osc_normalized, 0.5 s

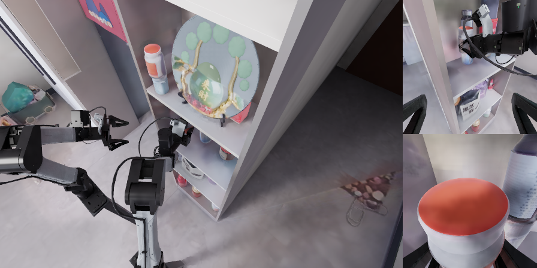R 496 97 143, 94 24 -23, 24 -97 -2, 54. L 274 260 186, 77 -60 -19, -61 -79 1, 98. Camera 138 -305 921, 40 35 -85, 66 -75 0

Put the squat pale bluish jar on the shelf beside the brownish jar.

[0.228, 0.171, -0.258, -0.010, 0.011, 0.066, 0.12, 0.000, 0.000, 0.000, 0.000, 0.000, 0.000, -1.00]
